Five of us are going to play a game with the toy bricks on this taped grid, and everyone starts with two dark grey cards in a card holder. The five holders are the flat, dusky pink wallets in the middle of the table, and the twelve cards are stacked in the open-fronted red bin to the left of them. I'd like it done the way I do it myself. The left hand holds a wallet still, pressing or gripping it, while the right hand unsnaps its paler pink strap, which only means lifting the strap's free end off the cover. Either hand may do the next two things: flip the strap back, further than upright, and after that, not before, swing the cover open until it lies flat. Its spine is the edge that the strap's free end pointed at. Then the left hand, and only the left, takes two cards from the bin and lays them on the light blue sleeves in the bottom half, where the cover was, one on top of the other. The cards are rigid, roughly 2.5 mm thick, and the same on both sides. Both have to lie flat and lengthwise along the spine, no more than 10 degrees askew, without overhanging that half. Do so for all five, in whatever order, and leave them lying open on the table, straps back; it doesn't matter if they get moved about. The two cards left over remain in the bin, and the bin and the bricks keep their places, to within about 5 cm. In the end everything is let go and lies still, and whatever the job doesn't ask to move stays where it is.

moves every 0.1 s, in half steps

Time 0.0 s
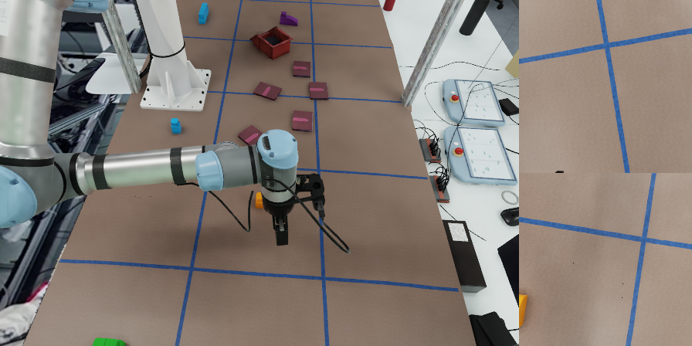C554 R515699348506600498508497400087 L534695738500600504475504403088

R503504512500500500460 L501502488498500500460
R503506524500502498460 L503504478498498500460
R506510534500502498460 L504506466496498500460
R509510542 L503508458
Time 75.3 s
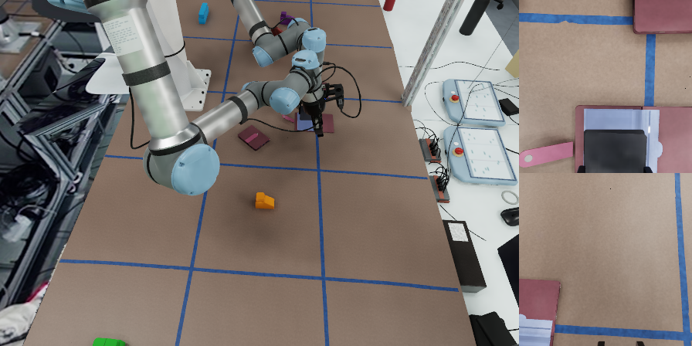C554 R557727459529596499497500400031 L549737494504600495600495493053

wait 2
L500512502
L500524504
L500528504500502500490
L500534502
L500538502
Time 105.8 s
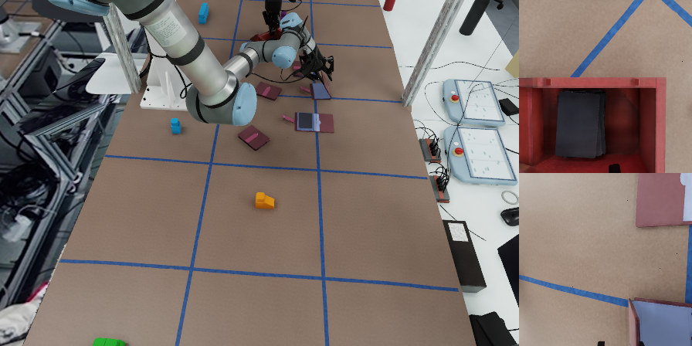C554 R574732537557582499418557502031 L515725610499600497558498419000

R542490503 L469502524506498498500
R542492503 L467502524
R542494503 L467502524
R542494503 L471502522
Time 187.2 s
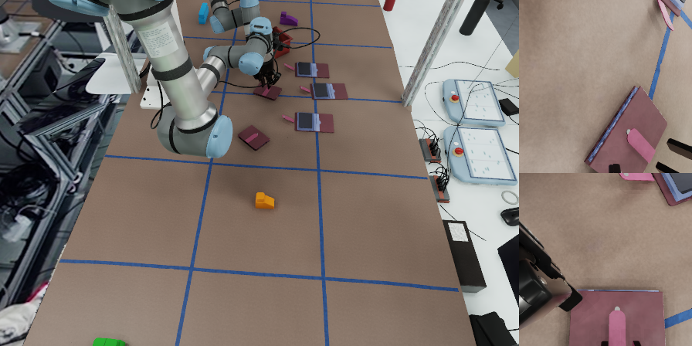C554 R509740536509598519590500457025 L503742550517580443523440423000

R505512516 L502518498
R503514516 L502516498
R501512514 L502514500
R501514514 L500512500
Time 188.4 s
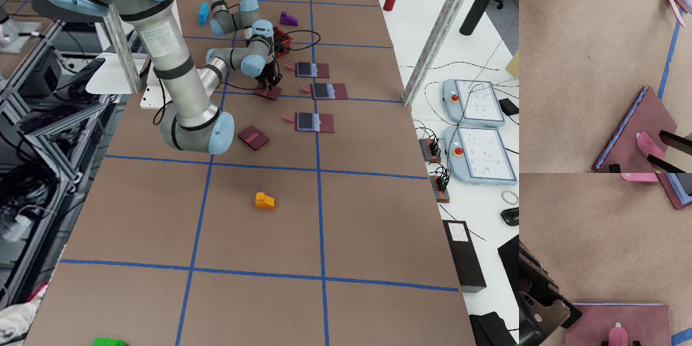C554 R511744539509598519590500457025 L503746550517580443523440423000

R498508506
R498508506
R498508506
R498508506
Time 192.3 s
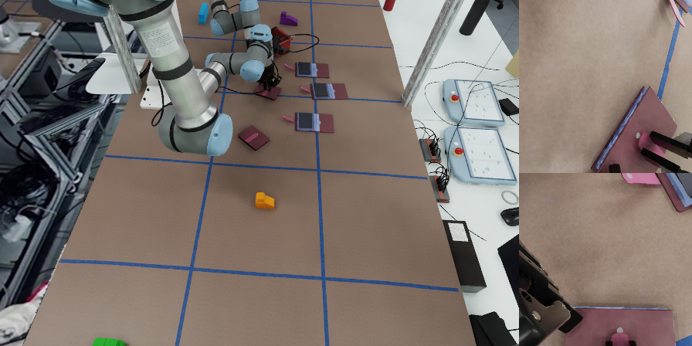C554 R511746540512596525591500458017 L503746550517580442523440423000

R496478494553500475490
R496476492558500472490
R495474490560500472490
R493474488562500472490
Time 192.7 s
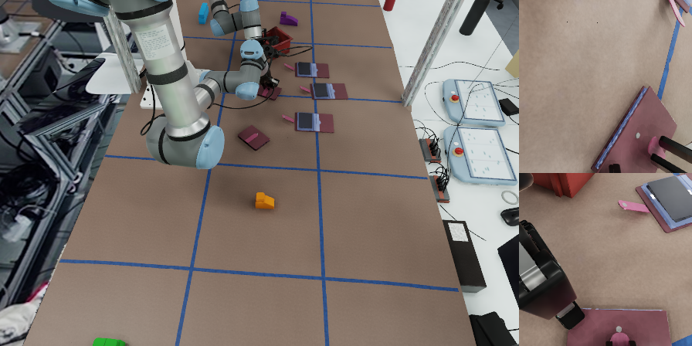C554 R510743539522586546591500458017 L503746550517580442523440423000

R495480490549500479490
R496484492533500484490
R498490494519500491490
R498494496510500495490
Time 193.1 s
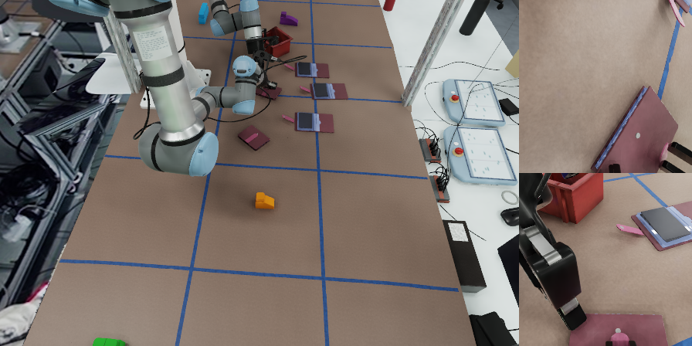C554 R510741538528575559591500458017 L503746550517580442523440423000

hold
hold
hold
hold
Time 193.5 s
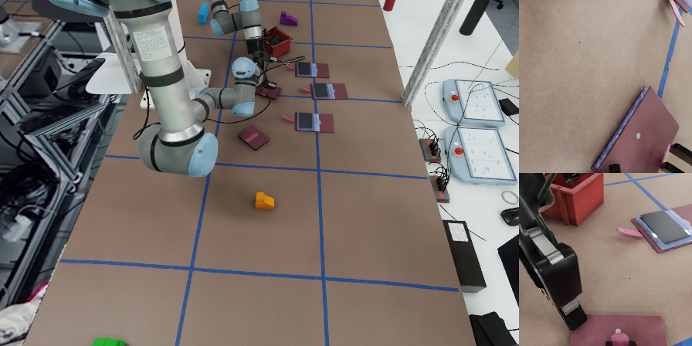C554 R510741538528574560591500458017 L503746550517580442523440423000

hold
hold
R500502500500500500514 L500492502
R500502500500500500514 L500484504
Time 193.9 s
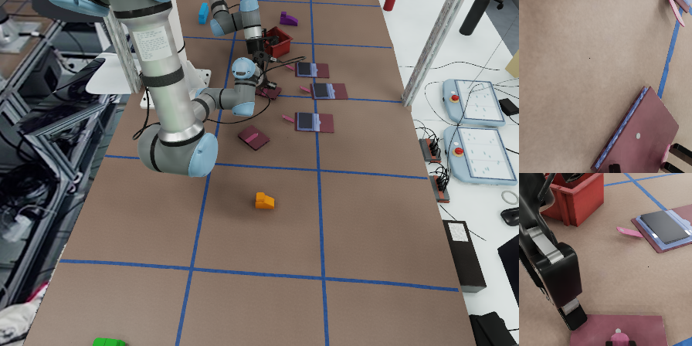C554 R510741538528574561591500458017 L503746550517580442523440423000

R500502500500500500514 L498476508
R500502500500500500514 L499468510
R502500500500500500513 L499464512
L499462516
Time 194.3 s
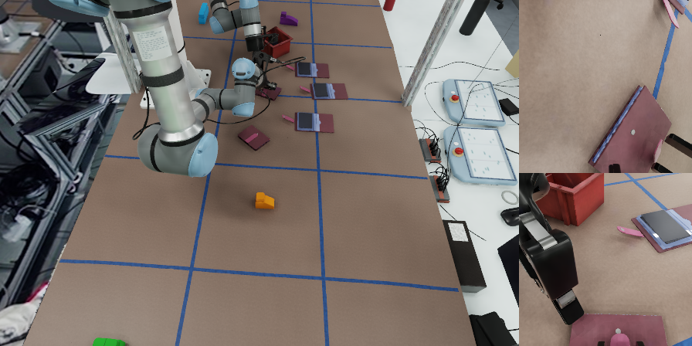C554 R509741538528574561591500458031 L503743551517580443523440423000

R504502506486500507500 L497464520
R507502514473500512500 L495466524
R511504519461500518500 L494470526
R518500525455500521500 L492474529
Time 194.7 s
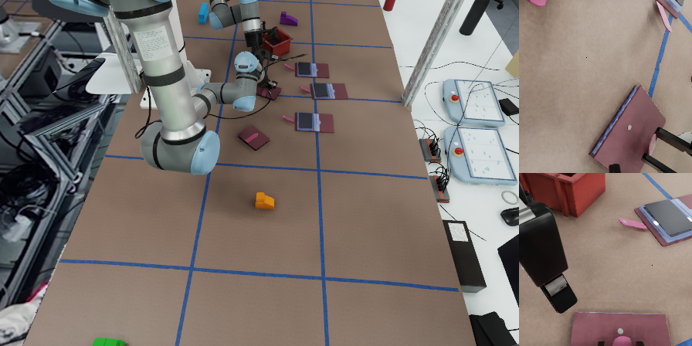C554 R509742539526579556591500458031 L502739553517580443523440423000

R518502527455500521500 L492476531
R520502529457500519500 L492478533
R520504529457500519500 L492480535
R520506527457500519500 L494480536
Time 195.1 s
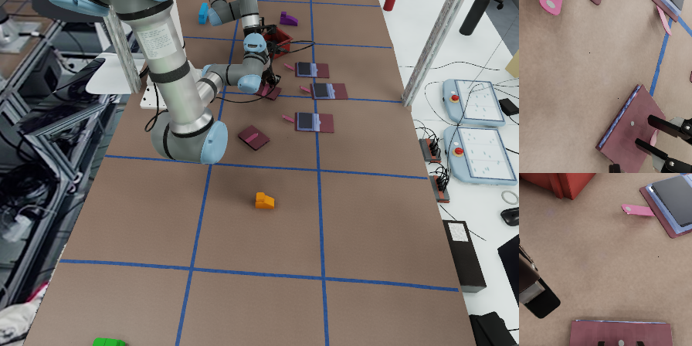C554 R511743543518590540591500458031 L501737557517580443523440423000

R523510519451502521500 L496482538502496500500
R525510513447502523500 L500482538506496502500
R530508502453502521500 L502482538508494504500
R534504492459500518500 L504482538510492505500
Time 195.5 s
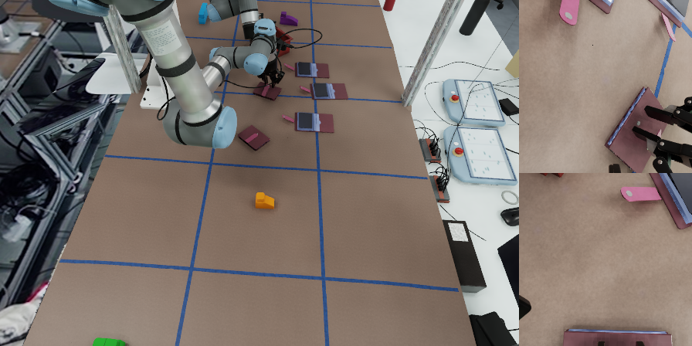C554 R514745545509598518591500458031 L500735561517582445524442422000

R527494482471500514500 L504482538510492505500
R519486477481500509500 L506482538510492505500
R511478475488500505500 L506482540510492505500
R502472474494500502500 L508482540512494505500
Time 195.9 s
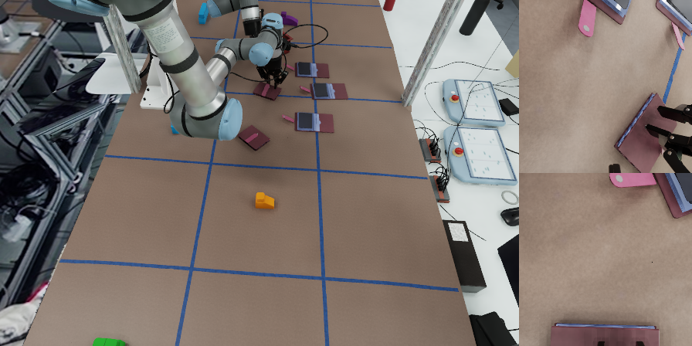C554 R516745543504600509591500458031 L500733565517584448528446421000

R499466476 L508482540512494505500
R496466474 L508482540512494505500
R494470470 L508482540512492505500
R492474468 L508482540510492505500
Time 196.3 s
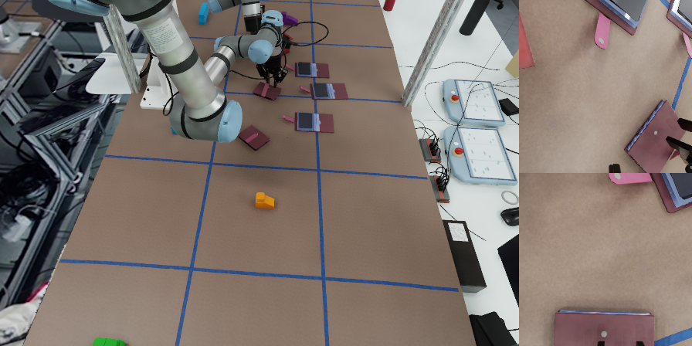C554 R515741540504600508591500458031 L501731570516587454531451418000

R492478466500508500500 L508484538510492505500
R490482465500514502500 L508484538510492505500
R490486465500522502500 L508484538510492505500
R488490463500528502500 L508484538512494505500
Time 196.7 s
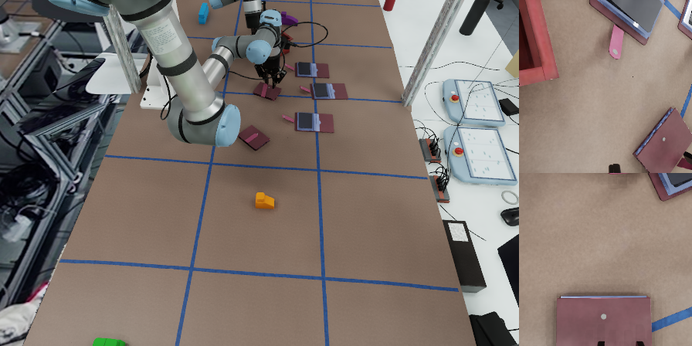C554 R513739537503600508589501455031 L502730574515589458535455418000

R488494463502534502500 L508486538512494505500
R488498461502540502500 L508486538512494505500
R488500461504544502500 L508486540510492505500
R486502463504546502500 L508486540510492505500
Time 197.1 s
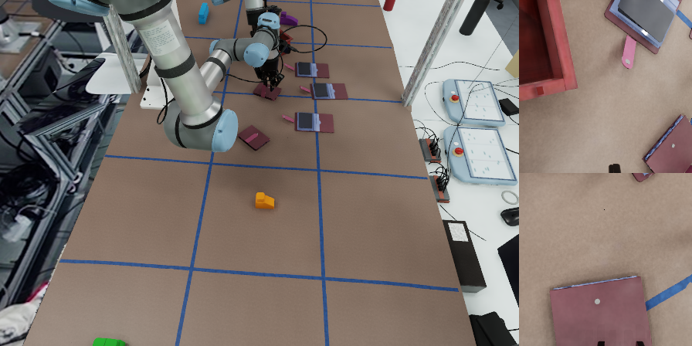C554 R511739531504600508580502440031 L502728579514592463538461416000

R486504463506546502500 L508486540510492505500
R484506465506544502500 L508488540510492505500
R484508467506544502500 L508488538512494505500
R484510467506542502500 L508488538510494505500
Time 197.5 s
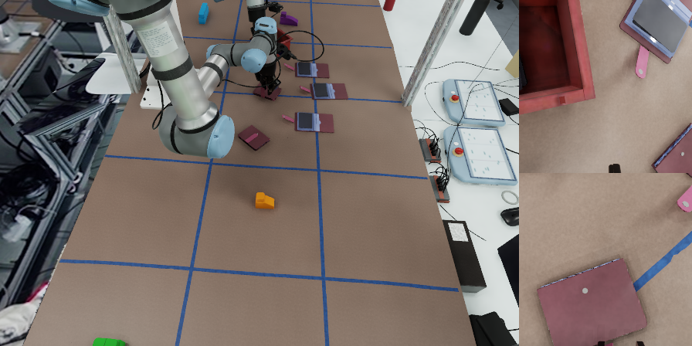C554 R509740527504599510567504426031 L503727584513594468541466416000

R488508475504532502500 L508490530508494506500
R489508477504530502500 L508490528508494504500
R491508481506526502500 L508492528508496504500
R491508483506524500500 L506492526508496504500
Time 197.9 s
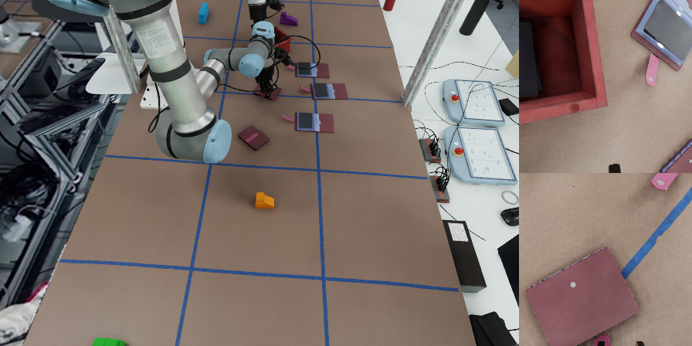C554 R508742524505599511557506418031 L504727587511595472544470415000

R491508483506522500500 L506494526506496504500
R493508482504520500500 L506494526506496504500
R493508484504520500500 L505494524506496504500
R493508486504518500500 L505494522506496504500
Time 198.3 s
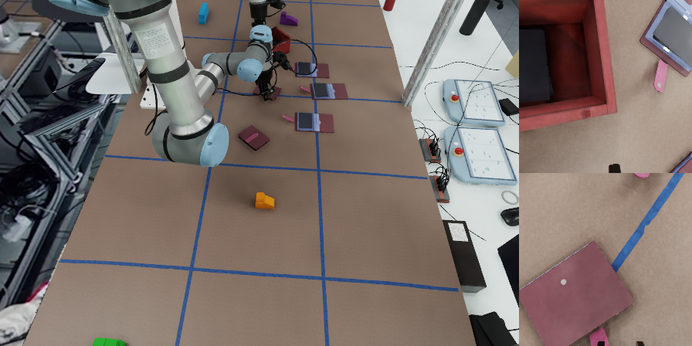C554 R507743522506599513549508414031 L504726590510596475546473415000

R495508488504516500500 L505494520506496502500
R495508488504514500500 L505494518504496502500
R495508490504512500500 L505496518
R495506490504510500500 L505496516504498502500
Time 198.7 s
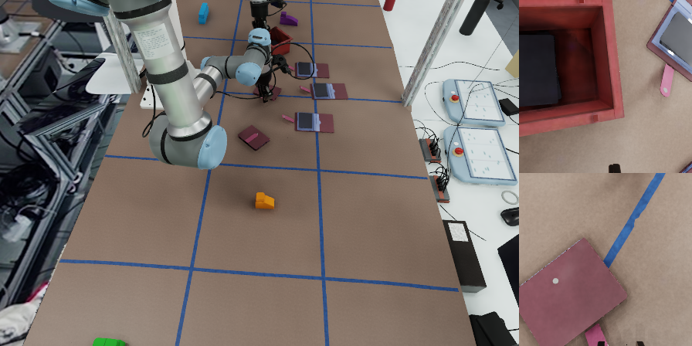C554 R506744521507599514544510411031 L504726592509597477547475415000

R498506492504508500500 L505496514
R498504492502508500500 L505496514504498502500
R498504494502506500500 L505496510
R500502496 L505496510
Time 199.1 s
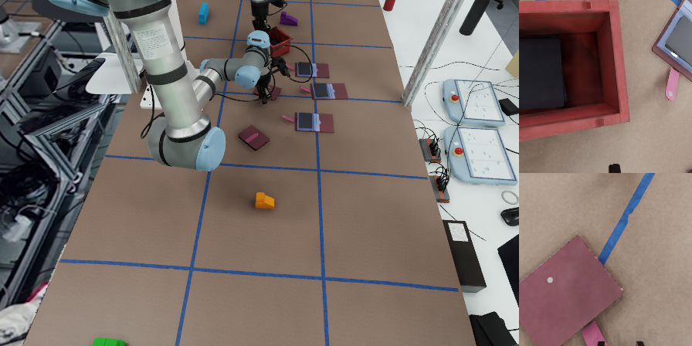C554 R506745520507599515541511410031 L505726594509597479548477415000

L504496508502498500500
L502496508
R500500498 L503496510502498500500
L503496510
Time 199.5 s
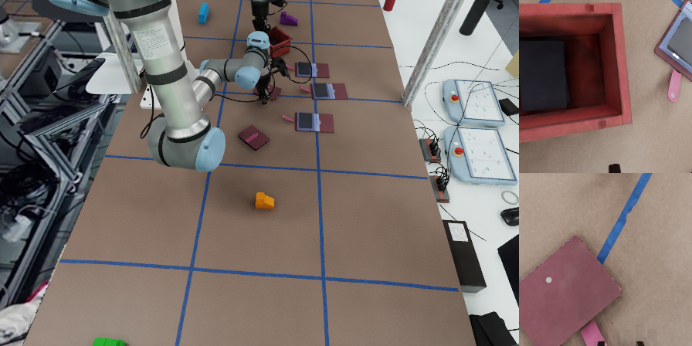C554 R506745520507599515540511409031 L505726594509598480548478415000

R500500498500502500500 L505496510502498502500
L505496510
L505496510502498502500
L505496510
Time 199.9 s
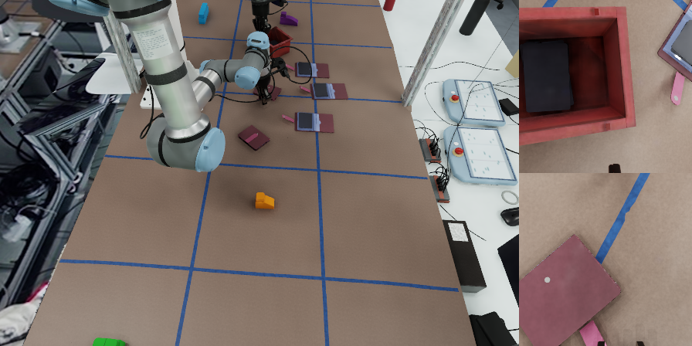C554 R506745520507599515540511409031 L505726596508598481549479415000

L502496508502498500500
L502496506
L502496504
L502498504
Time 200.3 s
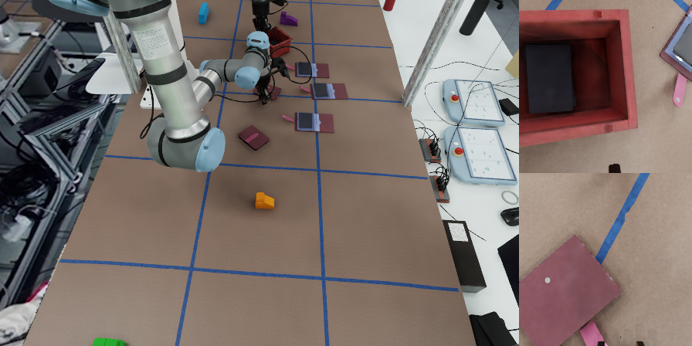C554 R506745520507599515540511409031 L505726596508598481549480415000

L502498502
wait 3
R504500504508514500500 L503498510504498502500
R506500508516528499500 L503498520506496504500
R511498513524540499500 L506498530508494506500
R513498513530548500500 L506498534510494505500
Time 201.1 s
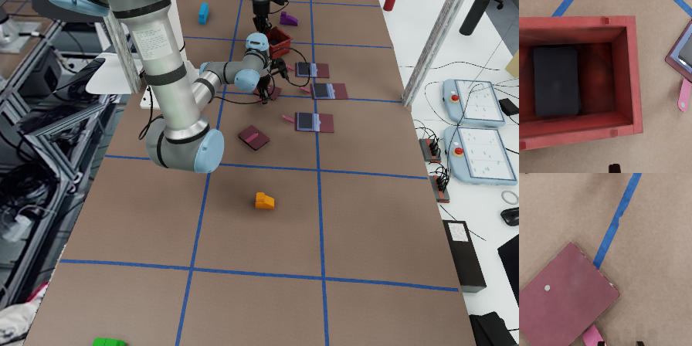C554 R506745520509598520531516406031 L506725599507598484551482416000

R513500515532550500500 L506500536510494505500
R513500515534552502500 L506500538510494505500
R513500515534552504500 L504500540512494505500
R513500517534552506500 L504500540512494505500
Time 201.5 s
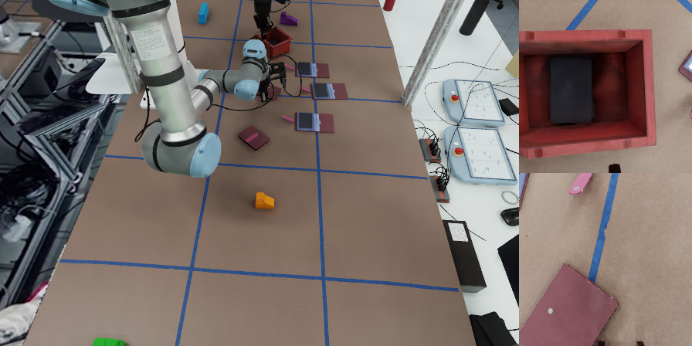C554 R508745522515594531511529405031 L506725603506599489554487417000

R513500517535552508500 L504500540512494507500
R513500517537552510500 L504500540512494507500
R513500517537552512500 L506500540512494507500
R513500515539552512500 L506500540510494505500
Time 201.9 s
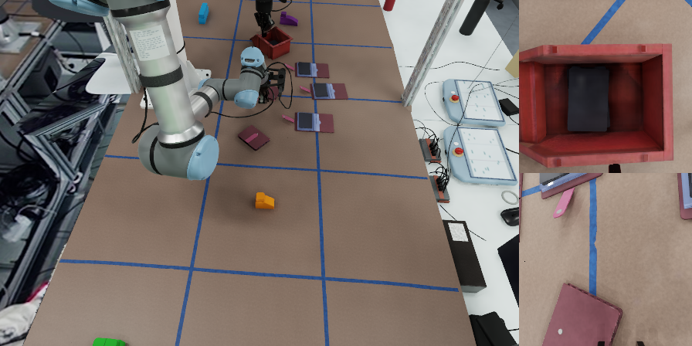C554 R510745525519589541489543410031 L507726608503600494556494418000

R515504519539552514500 L506500538510494505500
R515508523539550516500 L506500538510494505500
R513510523531538512500 L506502540508494506500
R511512523521526509500 L506502540506496504500
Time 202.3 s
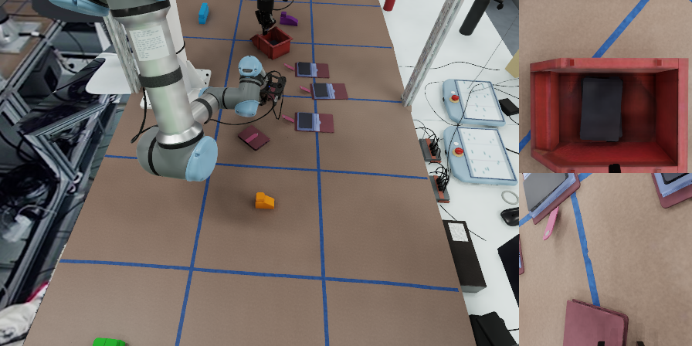C554 R511745527523584549471554421031 L508726612501600498558498419000

R511510523512514505500 L504502532
R511506523506506502500 L503502522
R511504523 L501502514
R511502523 L500502506
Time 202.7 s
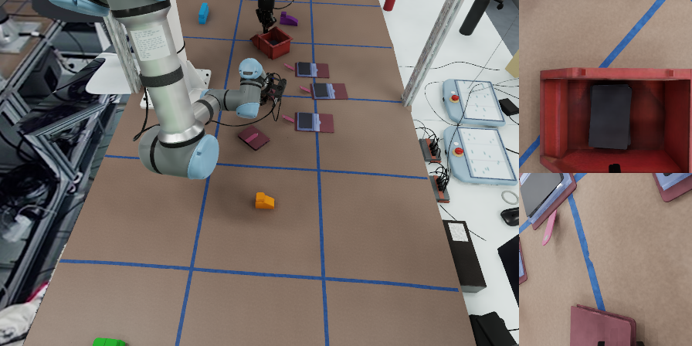C554 R513746529524582552465557426031 L508726616500600500559500419000

R509496521
R509490519
R507484516
R507480514
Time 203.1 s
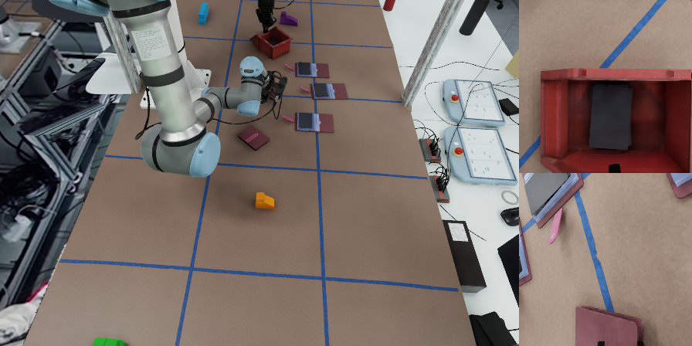C554 R513746532524582552465557426031 L508726616500600500559500419000

R507478512
R509474511
R507472512
R507468514
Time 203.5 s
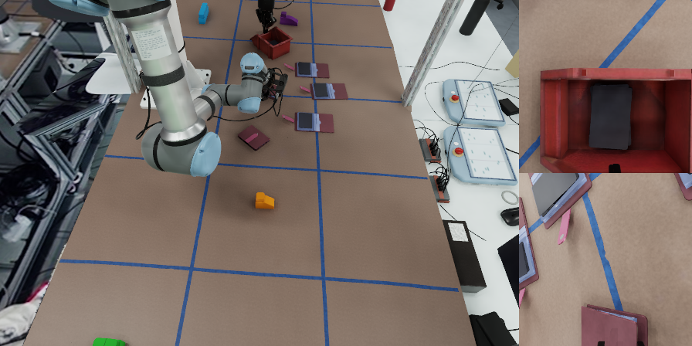C554 R514743533524582552465557426031 L508726616500600500559499419000

R507464516
R507464520
R507464522
R507466524
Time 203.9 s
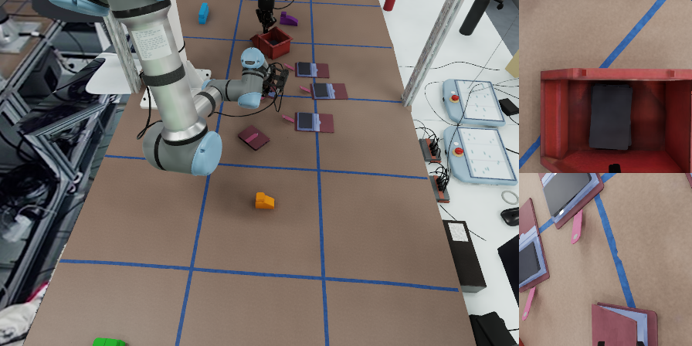C554 R514740535524582552465557426031 L508726616500600500559500419000

R509468523
R510468525
R512470527
R512472529
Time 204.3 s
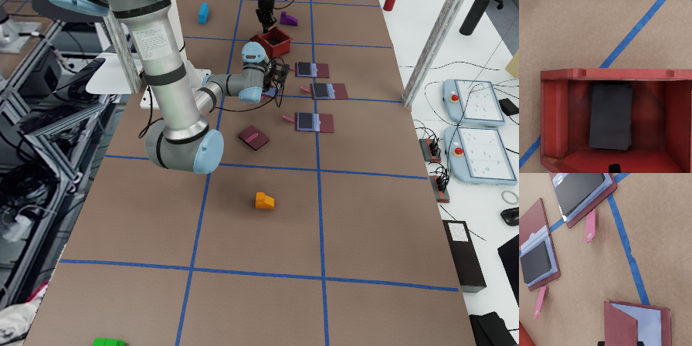C554 R515736538524582552465557426031 L508726616500600500559500419000

R512474531
R512476533
R512478535
R512482535
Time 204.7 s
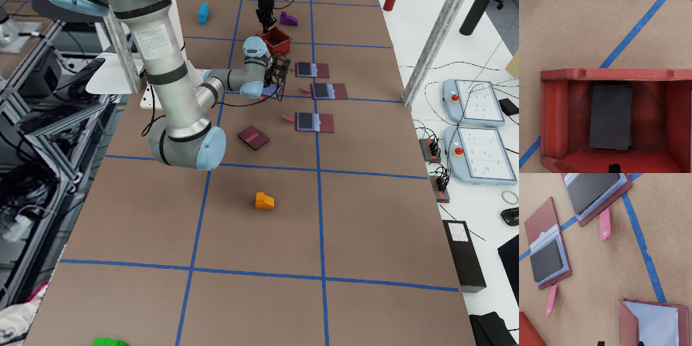C554 R516733541524582552465557426031 L508726616500600500559500419000

R512486535
R514490537
R514492537
R516494537
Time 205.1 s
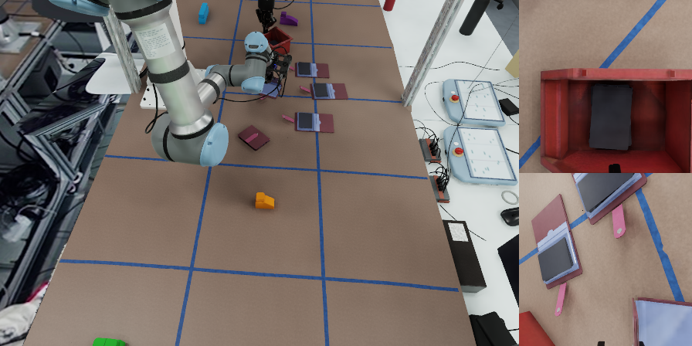C554 R517732546524582552465557426031 L508726616500600500559500419000

R516494535
R516496535
R516496535
R516496535
